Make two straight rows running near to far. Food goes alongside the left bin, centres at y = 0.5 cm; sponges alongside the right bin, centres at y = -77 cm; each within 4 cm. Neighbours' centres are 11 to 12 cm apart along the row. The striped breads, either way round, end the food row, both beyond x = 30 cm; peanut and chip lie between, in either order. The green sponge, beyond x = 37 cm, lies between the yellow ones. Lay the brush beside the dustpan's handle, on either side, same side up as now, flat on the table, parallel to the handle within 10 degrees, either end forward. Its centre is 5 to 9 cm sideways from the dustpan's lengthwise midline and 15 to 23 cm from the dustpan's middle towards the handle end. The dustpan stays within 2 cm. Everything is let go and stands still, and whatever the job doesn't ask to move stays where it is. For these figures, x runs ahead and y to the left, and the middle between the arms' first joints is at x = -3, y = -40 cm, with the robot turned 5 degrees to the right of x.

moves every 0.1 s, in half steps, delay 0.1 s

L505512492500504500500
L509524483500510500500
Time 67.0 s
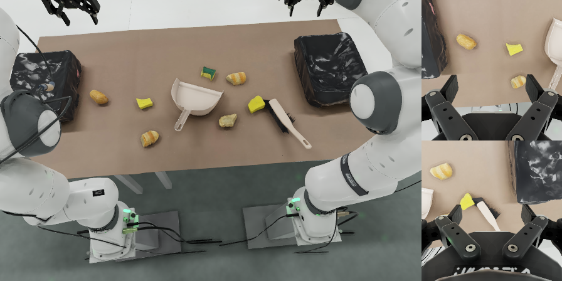C567 R578655431505600495600494492088e599606319 L397649413502600499600498503087e401605297

L519554461500520500500
L531576442502530500500
L543602415504540500500
L551618394504546500500
L554628378504548500500
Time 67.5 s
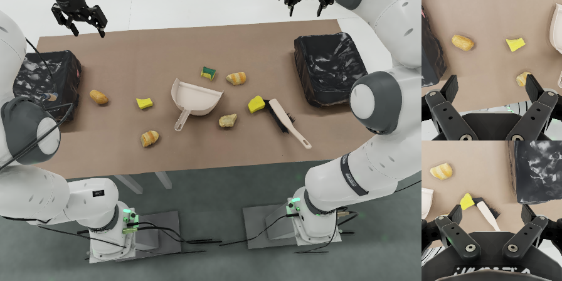C567 R578655431505600495600494492088e599606319 L401660409501600497599498488087e402604292

L554632372506550500500
L552634372506550498500
L552634376506552498500
L550632378506552498500
L551632382508552499500
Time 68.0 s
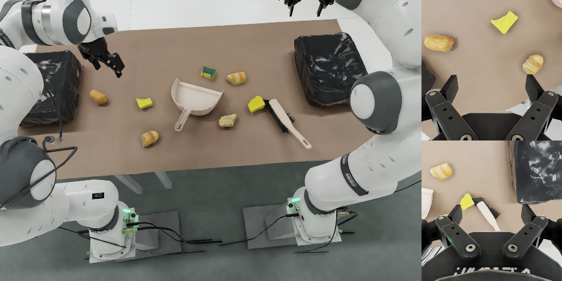C567 R578655431505600495600494492088e599606319 L410685390500600496590498457087e405604274

L551630384508552497500
L551628386508552497500
L549626386508550497500
L549626388508550497500
L544614397508548497500
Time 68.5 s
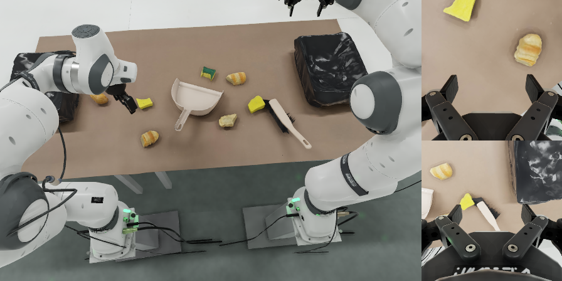C567 R578655431505600495600494492088e599606319 L420711372499600496571498430087e404606262

L542604405508544499500
L532576426506534498500
L524554444506526496500
L515526467506516496500
L507508483506510496500
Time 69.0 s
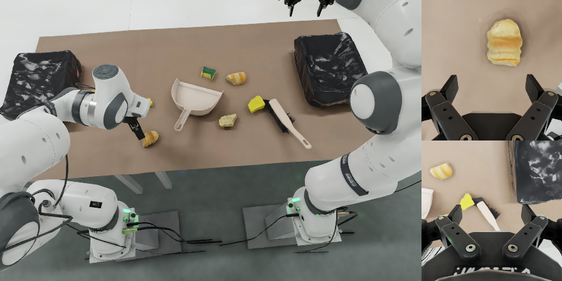C567 R578655431505600495600494492088e599606319 L426729358498600497553498415087e402607257

L505496490506504496500
L505492492506504496500
L507490492506502496500
L507492492506502496500
L505492492506502496500
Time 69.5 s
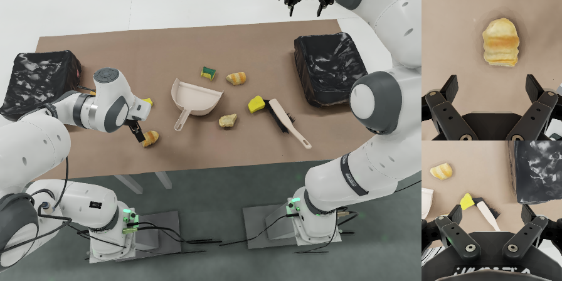C567 R578655431505600495600494492088e599606319 L427730357499600497551498414087e401607256

L503494492
L500498494
hold
hold
hold
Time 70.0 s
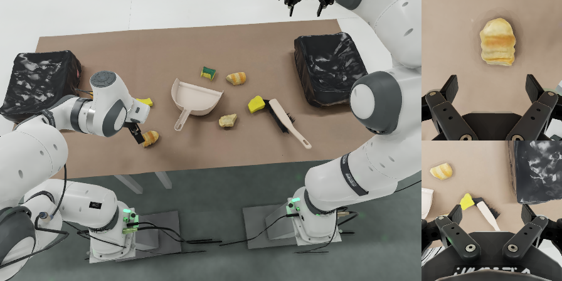C567 R578655431505600495600494492088e599606319 L427729355500600501550501414087e401608252

L502502504
L502502504
L502502504
L502502504
L502502504
L502502504
L515504507
L529506512
L549528516498498500500
L565548519496496502500
L553570516496494502500
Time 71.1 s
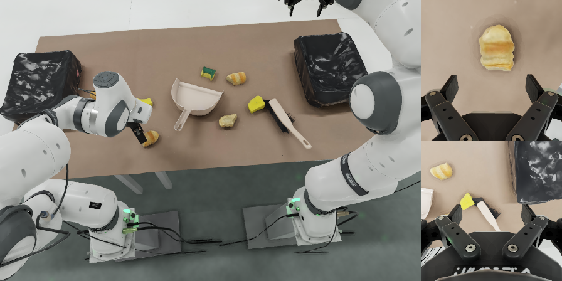C567 R578655431505600495600494492088e599606319 L430730356500600502549501413087e401608254

L539582511494494502500
L521572508494494500500
L512558505494494500500
L506536502496494500500
L504518504498494500500
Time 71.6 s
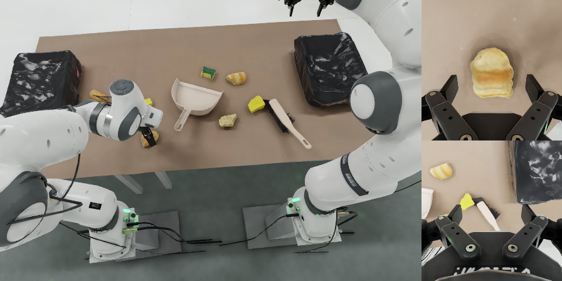C567 R578655431505600495600494492088e599606319 L435742358500600500549500413087e405604268

L504506504498494500490
L504500504500494502490
L502500504500494502480
L502500504500494502490
L502502504500496502460
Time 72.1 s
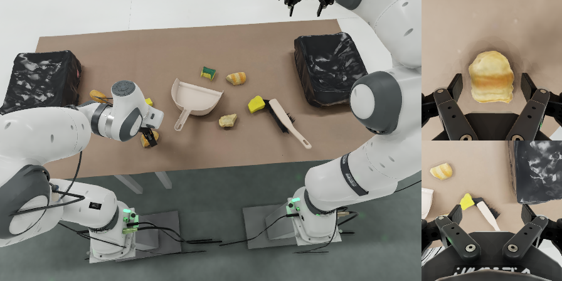C567 R578655431505600495600494492088e599606319 L436743358500600500550500414073e405604271

L500502502498496502460
L498504502498498502460
L496504502498500502460
L494490500498500502460
L494474500500500502460
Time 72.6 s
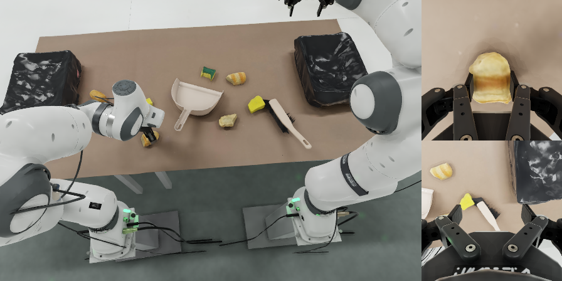C567 R578655431505600495600494492088e599606319 L436743358500600500552500415047e405604272

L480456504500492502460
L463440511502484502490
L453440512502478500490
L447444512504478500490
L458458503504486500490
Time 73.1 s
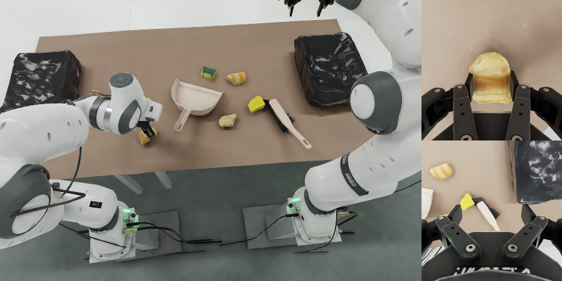C567 R578655431505600495600494492088e599606319 L434739361500600498559498419046e405604270

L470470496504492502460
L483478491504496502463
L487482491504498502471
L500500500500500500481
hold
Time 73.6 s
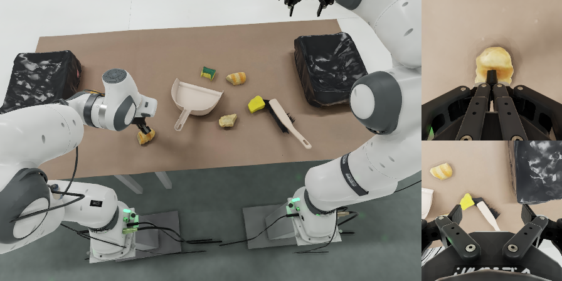C567 R578655431505600495600494492088e599606319 L431736362501600498563498422001e405604268

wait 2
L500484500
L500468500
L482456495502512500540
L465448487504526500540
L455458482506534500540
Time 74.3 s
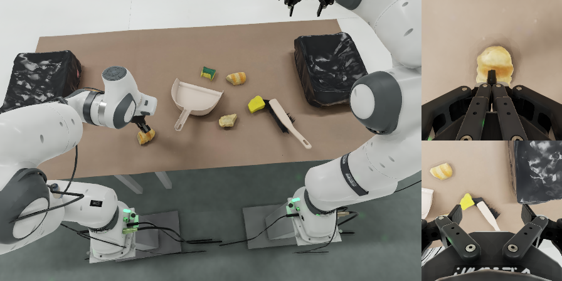C567 R578655431505600495600494492088e599606319 L430734362500600497562497421006e405605267

L454470478508534499540
L468482477506526498540
L480490476506518498540
L492494479504512500536
L495494484504508500523
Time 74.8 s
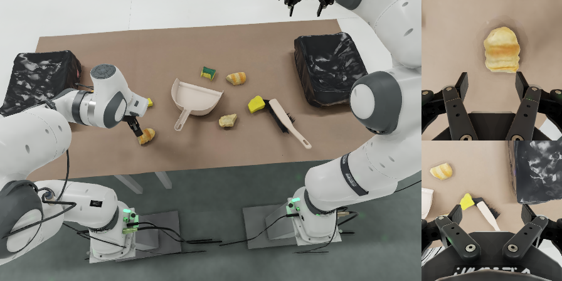C567 R578655431505600495600494492088e599606319 L424731361500600498551499414071e403606261

L497494486504508500510
L497492488504506498500
L497492488504504498500
L497492492
L496496494
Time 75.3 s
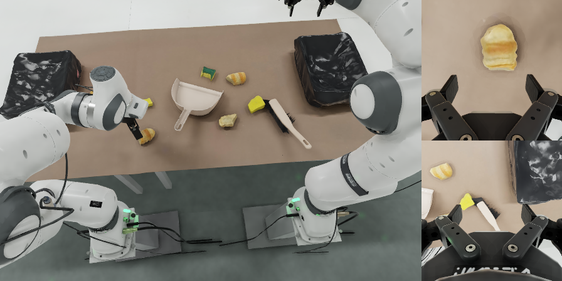C567 R578655431505600495600494492088e599606319 L424730360500600499548500413087e402606259

hold
hold
L504502502
L504502504
L504502504
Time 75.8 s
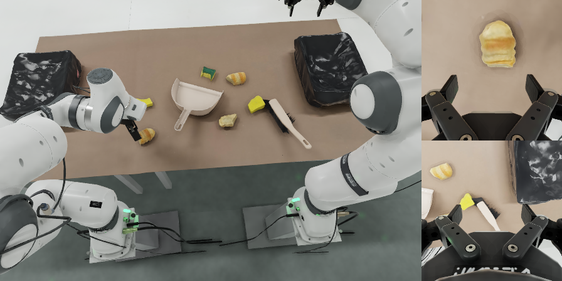C567 R578655431505600495600494492088e599606319 L423729359500600501548501412087e401607256

L504502504
L504502504
L504502504
L504502504
L504502504
L518506505
L529508508498496500500
L547532512498492500500
L561554515498490500500
L551574512498490500500
L537584509496492500500
L524574506496494500500
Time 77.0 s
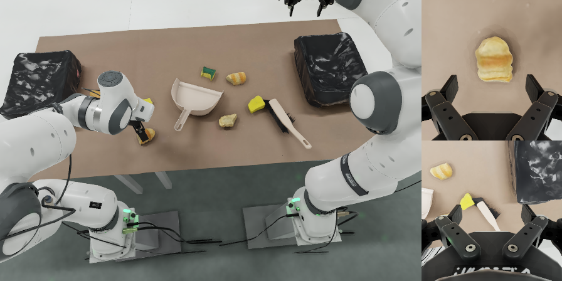C567 R578655431505600495600494492088e599606319 L429735360499600501550501413087e403605263

L516560503496494498500
L512538503
L510520503
L508508505502494500490
L508502505502496500490
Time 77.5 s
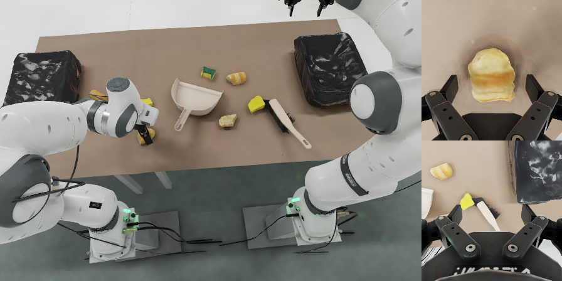C567 R578655431505600495600494492088e599606319 L431744360500600498550499413087e405604274

L508502505502496500480
L506504502502496500490
L504504502502496500460
L500506502500498500460
L496506500500500500460
